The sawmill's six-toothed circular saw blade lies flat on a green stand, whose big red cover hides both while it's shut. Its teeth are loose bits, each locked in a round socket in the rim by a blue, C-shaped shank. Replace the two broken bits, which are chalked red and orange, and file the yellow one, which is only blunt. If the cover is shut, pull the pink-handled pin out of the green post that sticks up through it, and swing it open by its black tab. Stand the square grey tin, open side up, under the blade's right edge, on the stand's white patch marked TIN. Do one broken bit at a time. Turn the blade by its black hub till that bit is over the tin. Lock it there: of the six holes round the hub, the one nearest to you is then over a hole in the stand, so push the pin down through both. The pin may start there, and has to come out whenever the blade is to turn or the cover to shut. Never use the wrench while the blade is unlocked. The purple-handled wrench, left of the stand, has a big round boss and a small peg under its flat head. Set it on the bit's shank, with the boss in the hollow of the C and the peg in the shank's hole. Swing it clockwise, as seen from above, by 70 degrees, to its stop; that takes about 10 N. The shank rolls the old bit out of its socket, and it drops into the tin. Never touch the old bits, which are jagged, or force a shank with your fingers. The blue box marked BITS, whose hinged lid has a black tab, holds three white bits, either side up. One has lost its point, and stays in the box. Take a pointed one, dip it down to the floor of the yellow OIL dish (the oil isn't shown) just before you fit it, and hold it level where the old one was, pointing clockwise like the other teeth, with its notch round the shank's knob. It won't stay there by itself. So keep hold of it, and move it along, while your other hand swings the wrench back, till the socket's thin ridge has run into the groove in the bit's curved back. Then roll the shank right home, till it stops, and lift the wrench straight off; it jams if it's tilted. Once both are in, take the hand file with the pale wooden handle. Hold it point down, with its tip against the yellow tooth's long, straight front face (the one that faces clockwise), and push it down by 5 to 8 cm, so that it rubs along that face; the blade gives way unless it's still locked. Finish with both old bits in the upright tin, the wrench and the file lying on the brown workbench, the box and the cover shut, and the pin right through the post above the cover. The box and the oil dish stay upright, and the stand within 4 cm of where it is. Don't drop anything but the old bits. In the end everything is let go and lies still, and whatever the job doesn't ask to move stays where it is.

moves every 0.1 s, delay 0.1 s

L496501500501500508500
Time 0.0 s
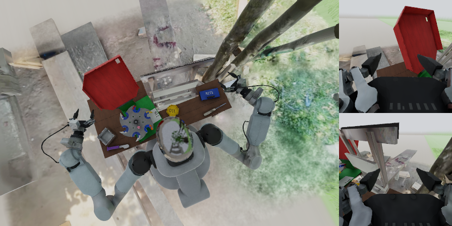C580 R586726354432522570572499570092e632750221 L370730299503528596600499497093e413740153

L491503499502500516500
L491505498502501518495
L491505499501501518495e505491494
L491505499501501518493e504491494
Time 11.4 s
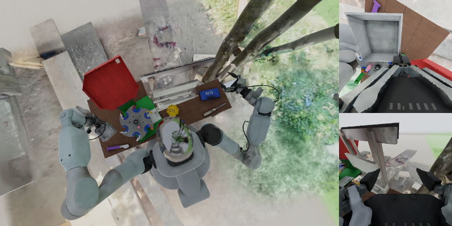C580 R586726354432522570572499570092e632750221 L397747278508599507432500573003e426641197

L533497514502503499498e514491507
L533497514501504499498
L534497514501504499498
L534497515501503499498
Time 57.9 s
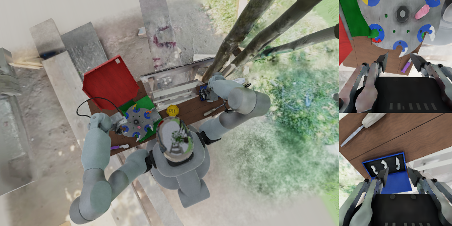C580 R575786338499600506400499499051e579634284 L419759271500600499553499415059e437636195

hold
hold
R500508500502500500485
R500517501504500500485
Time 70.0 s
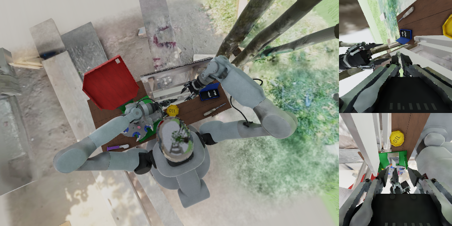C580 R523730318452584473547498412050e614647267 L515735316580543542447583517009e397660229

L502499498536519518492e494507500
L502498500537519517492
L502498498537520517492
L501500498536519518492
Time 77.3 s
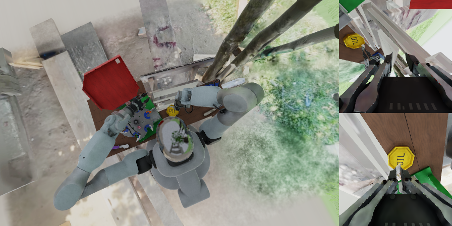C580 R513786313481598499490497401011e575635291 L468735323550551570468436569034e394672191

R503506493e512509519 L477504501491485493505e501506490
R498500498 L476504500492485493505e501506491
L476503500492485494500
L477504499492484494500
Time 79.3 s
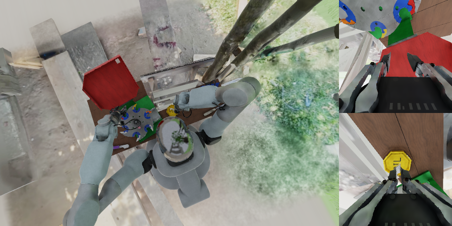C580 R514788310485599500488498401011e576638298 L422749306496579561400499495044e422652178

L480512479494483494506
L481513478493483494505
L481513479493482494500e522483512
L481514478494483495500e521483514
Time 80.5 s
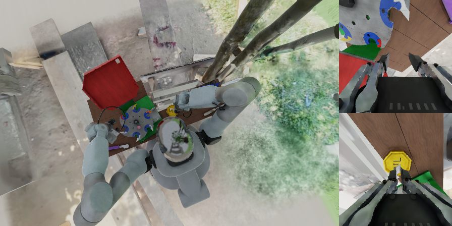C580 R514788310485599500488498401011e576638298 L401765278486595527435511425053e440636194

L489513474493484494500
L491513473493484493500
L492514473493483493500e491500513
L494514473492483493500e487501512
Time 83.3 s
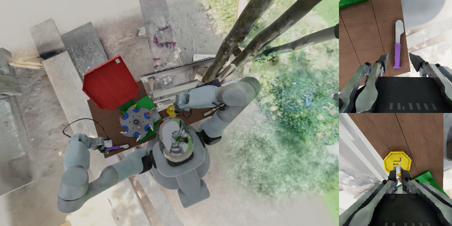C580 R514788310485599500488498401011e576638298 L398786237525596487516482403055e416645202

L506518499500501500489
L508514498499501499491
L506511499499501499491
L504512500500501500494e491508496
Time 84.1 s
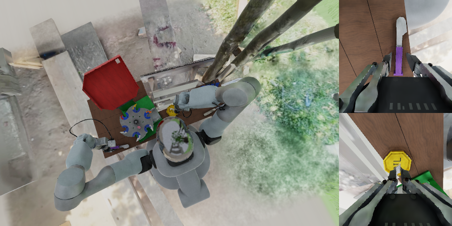C580 R514788310485599500488498401011e576638298 L400795237524596486516482403038e411649201

L504508497
L504507498
L503507498
L502504499500501500466
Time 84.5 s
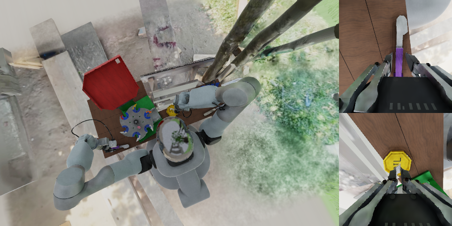C580 R514788310485599500488498401011e576638298 L401797236524596487516483403035e409650201

L502502499500501500466
L501501499500500500477
L501500500500500500483
L501500500500500500483
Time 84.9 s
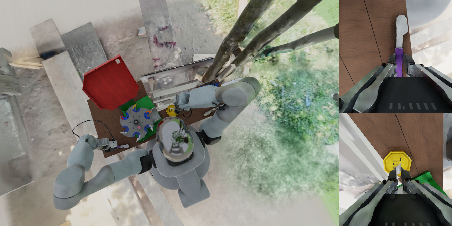C580 R514788310485599500488498401011e576638298 L401798236524596487515483403018e410650201

L501500500500500500483
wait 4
L499478501
L497455501
L490446505500500503490
L487447508501500503490
L490448515502501503490e529490481
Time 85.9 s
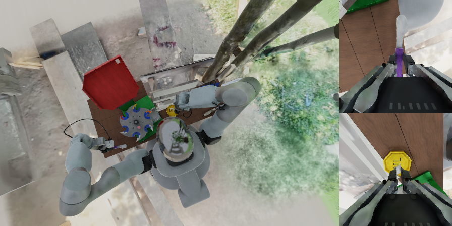C580 R514788310485599500488498401011e576638298 L401781236524596486516482403018e421642199

L493450519503500504490e524495477
L503460532505499503490
L510468541504499503490
L514480538503500502490
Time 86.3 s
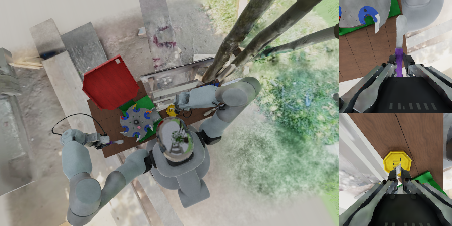C580 R514788310485599500488498401011e576638298 L401762247521597491518487403018e431639195

L514489533503500502490e502497506
L515493531503499501490e500498506
L510495519
L510496517501500501490
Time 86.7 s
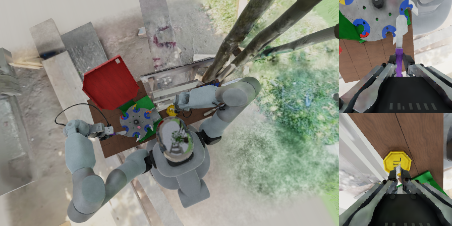C580 R514788310485599500488498401011e576638298 L407758260519598495519492402018e434637198

L516496525502499501490
L519495530
L511497517
L512499517501500501490
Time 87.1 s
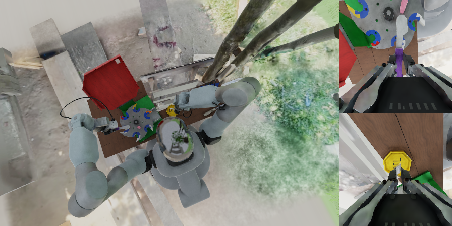C580 R514788310485599500488498401011e576638298 L413756269519598497521493402018e435635203

L519499524502499501490
L525498527502500501490
L515499515e498500504
L516502512e496501502
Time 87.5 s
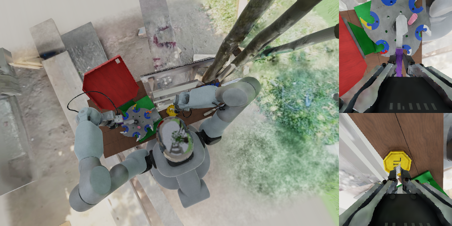C580 R514788310485599500488498401011e576638298 L420756278517598500522496403018e437634207

L525503517501500500490
L531503520502501501490
L518502511
L519504509e495501505
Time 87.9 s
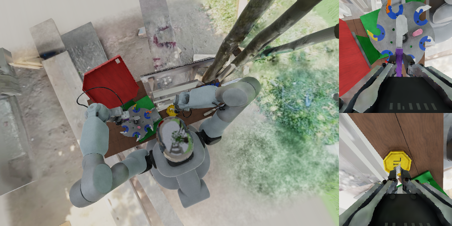C580 R514788310485599500488498401011e576638298 L429757285517599502522498403018e437633210

L526506513e494501507
L530506513501501501490
L520505508
L514508505e492502507
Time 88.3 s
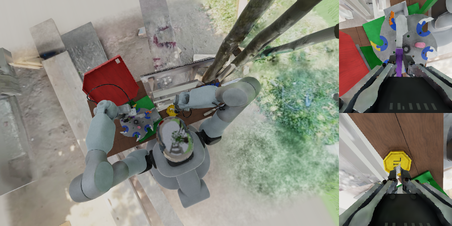C580 R514788310485599500488498401011e576638298 L439759290515599503522499403018e437633213

L512511505e487504509
L512510504500502500490
L508507503
L504507502
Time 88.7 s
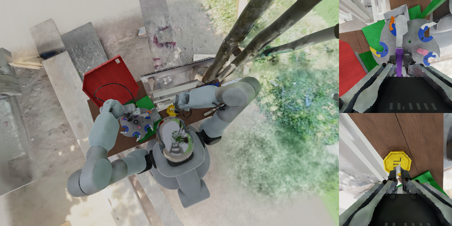C580 R514788310485599500488498401011e576638298 L443762292515599503521500402018e434634216

L501507501e490504504
L501507500e488504502
L501507501
L501507500
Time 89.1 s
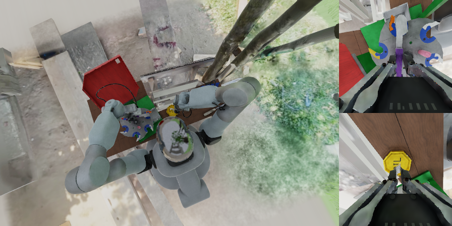C580 R514788310485599500488498401011e576638298 L444765292515599503521499402018e432634218

L500507500
L500504500
hold
hold
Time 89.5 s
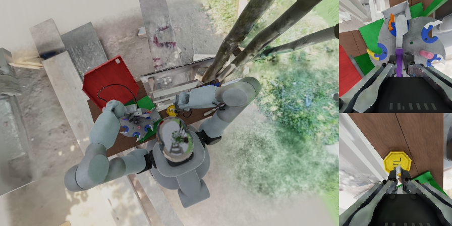C580 R514788310485599500488498401011e576638298 L444768292515599503521499402018e431635219

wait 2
L500504501500499501490
L499507501
L501506499
L501503500
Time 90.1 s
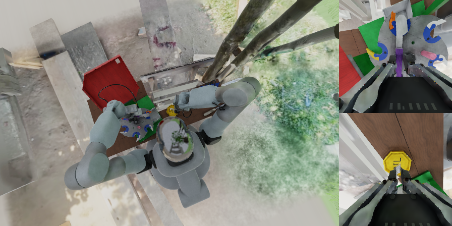C580 R514788310485599500488498401011e576638298 L444769292514599503522500402018e431635221

L500502500
Le495502499
L500504500e494502500
L501506500
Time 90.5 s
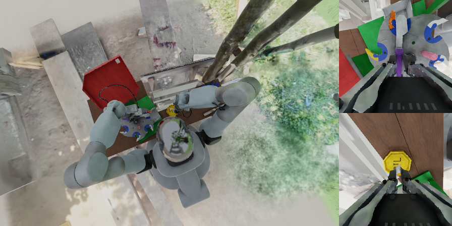C580 R514788310485599500488498401011e576638298 L444770292514599503522500402018e430635221

L500507499
L500506499
L500504499
hold
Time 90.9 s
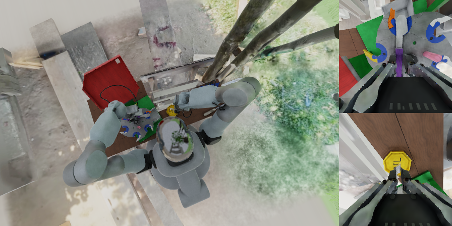C580 R514788310485599500488498401011e576638298 L444773292514599503522500402018e428636223

hold
hold
L500500502500503500490
L500500504500507500490
L500499505500509500490
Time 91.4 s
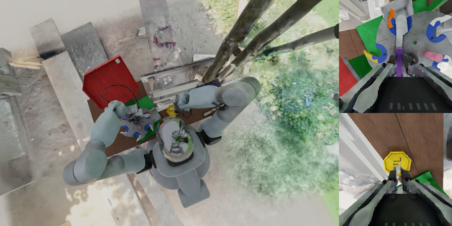C580 R514788310485599500488498401011e576638298 L444773293514599503519500402018e428636224

L500499505500509500490
L500499505500509500490
L499499507500509500490
L499498509501509500490
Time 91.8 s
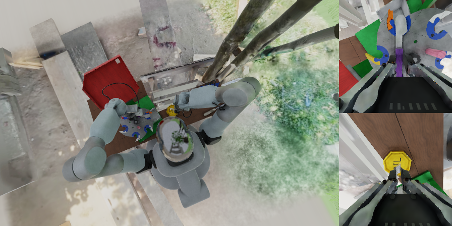C580 R514788310485599500488498401011e576638298 L444773294515599499505499400019e427637227

L499498511501509500490
L499498512501509500490
L500498512502509501490
L500498512502509501490
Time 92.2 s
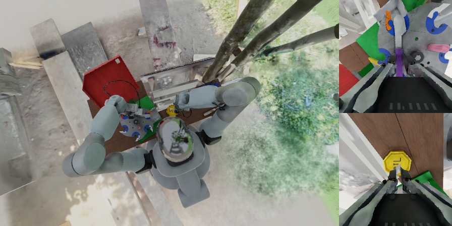C580 R514788310485599500488498401011e576638298 L444773295515599497492498400019e425638230

L500498512501509500490e492505508
L501498512501509500490e491506508
L501498513502509500490
L502498513502509500490
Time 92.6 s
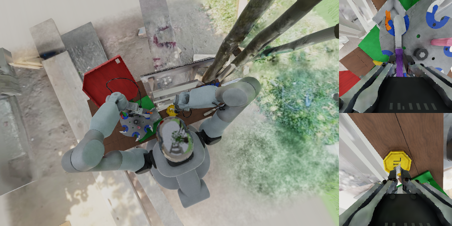C580 R514788310485599500488498401011e576638298 L445773298514599495479498402019e423640233

L502498512502509500490
L503498512502509500490
L503498513501509500490
L503498513501509500490
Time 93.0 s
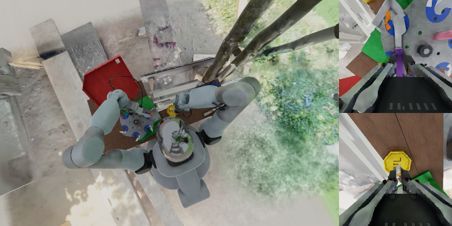C580 R514788310485599500488498401011e576638298 L445773300513599493466498406019e422640236

L504498512502509499490
L504498512502509499490
L504498512502509500490
L505498512502509500490
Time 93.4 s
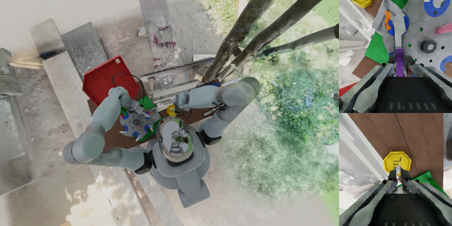C580 R514788310485599500488498401011e576638298 L446773302513599491453498411019e422642240

L505498512502509500490
L506498512501509499490e494506508
L506498512501509499490e493506508
L506498511502509499490
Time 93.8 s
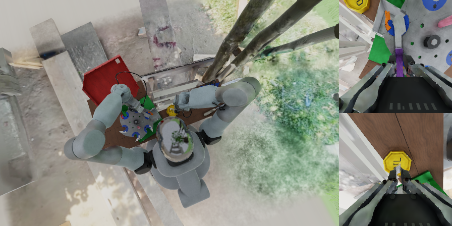C580 R514788310485599500488498401011e576638298 L447773305511599489442498419019e421643243

L507498511502509500490
L507498511502509500490
L507498511502509499490e492507507
L508498511501509499490e489509507
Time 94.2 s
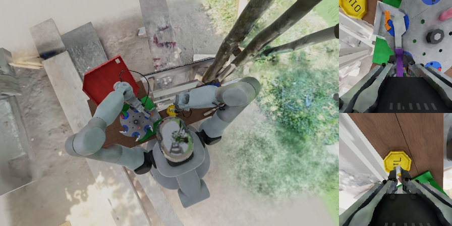C580 R514788310485599500488498401011e576638298 L449773307509599488431498427019e421644246

L508498510501509499490
L509498510502509499490
L509498510502509499490
L509498510502509499490e489510507
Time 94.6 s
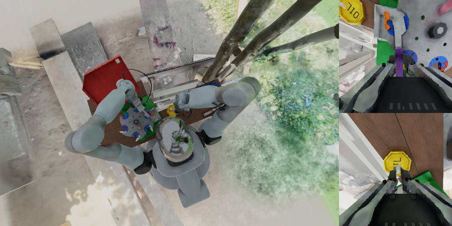C580 R514788310485599500488498401011e576638298 L450773308508599487422498437019e418647249

L509498509502509498490e485513506
L510498509501509498490
L510498509501509498490
L511498509502509498490e489512507
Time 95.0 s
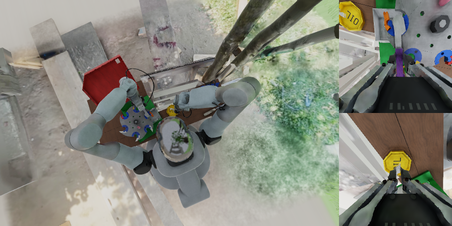C580 R514788310485599500488498401011e576638298 L452773310507599486414499448019e414651251

L511498508502509498490e485515506
L511498508502508498490
L511498508501509499490
L507499506501501499490e490511504
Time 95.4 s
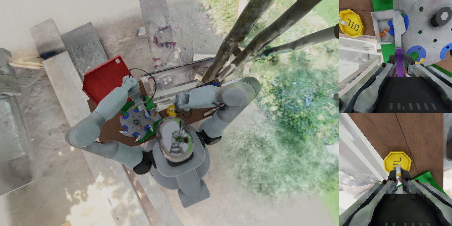C580 R514788310485599500488498401011e576638298 L454773311505599486408499460019e410655253

L502500505501493499490e484514498
L498500504501491498490
L496500503501491499490
L495500502501490500490
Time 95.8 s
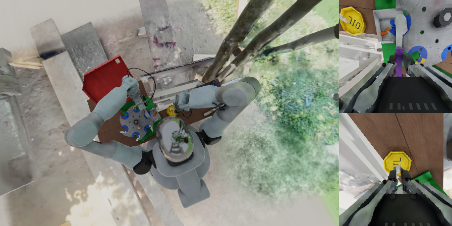C580 R514788310485599500488498401011e576638298 L454773312507599487412500453018e407658253

L495500500500490500490
L495500498500490500490e492504493
L495500498500490500490e492504493
L496500497500491500490
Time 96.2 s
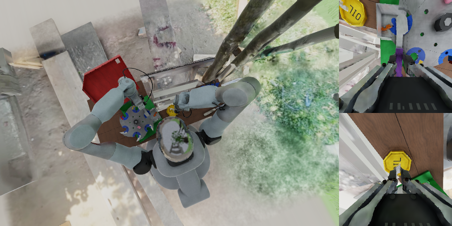C580 R514788310485599500488498401011e576638298 L451773312509599488419500441018e405659250

L495500496500491500490
L495501496500491500490
L494501495499490500490
L494500495499494501490
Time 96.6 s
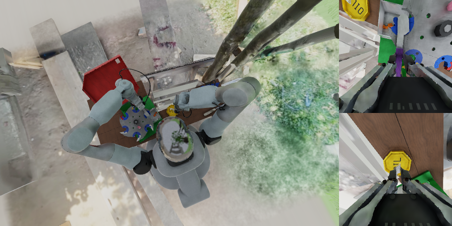C580 R514788310485599500488498401011e576638298 L450773311511599490428501431019e403659247

L496501497
L496501497
L496501497
L496501497
L496501497
L496501497
L497501497
L497501497
L496501497
L496501497
L497501497
L497501497
R499509501 L496501497
R499517502 L496501497
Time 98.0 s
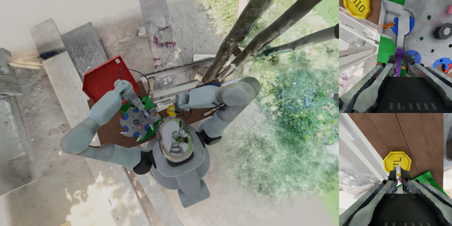C580 R514789310485599500488498401011e575639299 L450773311511599490430501428019e403659246

R501515501 L497501497
R500512501e499511519 L497501497
R499511502e501513521 L496501497
R498510500 L496501497
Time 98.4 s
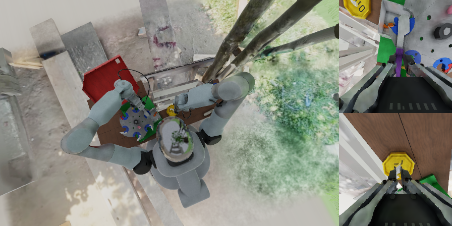C580 R514795310485599500488498401011e572642305 L450773311511599490430501428019e403659246

R499508500 L497501497
R499507501 L497501497
R500506501 L496501497
R500504501e504507509 L496501497
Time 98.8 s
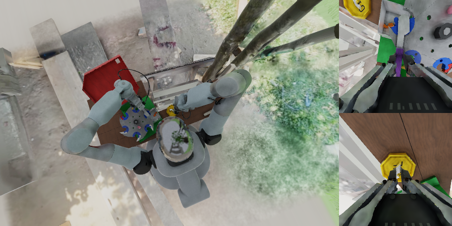C580 R513798310485599500489498401011e571644310 L450773311511599490430501428019e403659246

R501504501e505508510 L497501497
R499504500 L497501497
R499505500 L496501497
R499504501 L496501497
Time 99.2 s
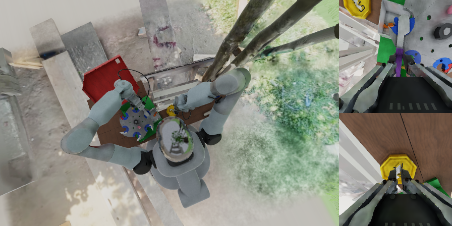C580 R514800310485599500488498401011e572646313 L450773311511599490430501428019e403659246

R499503501 L497501497
R499502501 L497501497
R499502501 L496501497
R499502501 L496501497
R499502501 L497501497
R499502501 L497501497
R499502501 L496501497
R499502501 L496501497
R499502501 L497501497
R499502501 L497501497
R500502501 L496501497
R500502501 L496501497
R499502501 L497501497
R499496501 L497501497
R500490501 L496501497
R496480502501502501490 L496501497
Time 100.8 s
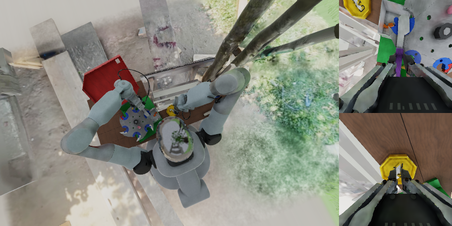C580 R514799310485599500489498401011e572646312 L450773311511599490430501428019e403659246

R493473502500503501490 L497501497
R481480505500508504490 L497501497
R470490510500514507490 L496501497
R470496507499515506490 L496501497
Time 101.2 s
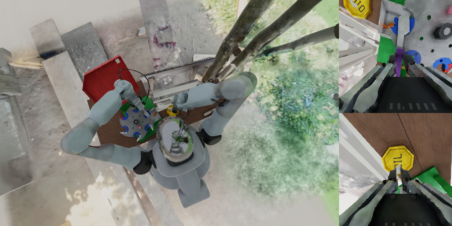C580 R509791311481598501478497402011e576643306 L450773311511599490430501428019e403659246

R471497505499516506490 L497501497
R474494501500516505490e493504507 L497501497
R476492498499516504490e495503506 L496501497
R477486493498515503490 L497501497
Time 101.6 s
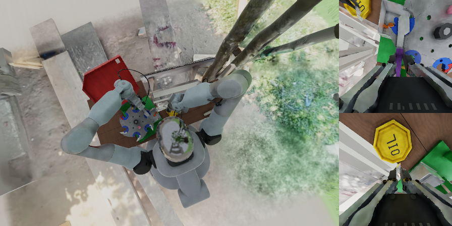C580 R498789312474597505454492411011e571643307 L450773311511599490430501428019e403659246

R480482492499515501490 L497501497
R479475490500516500490 L496501497
R479471488500516499490e497493489 L497501497
R474469485500514496490e489495493 L497501497
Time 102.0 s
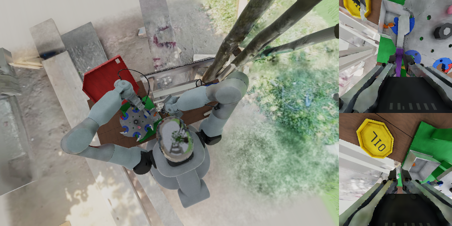C580 R491782307476597508433490426011e566639302 L450773311511599490430501428019e403659246

R469469478498513494490 L497501497
R469478482500509495490 L497501497
R474487489502505496490e474504506 L497501497
R482494491501504496490e481511519 L497500497
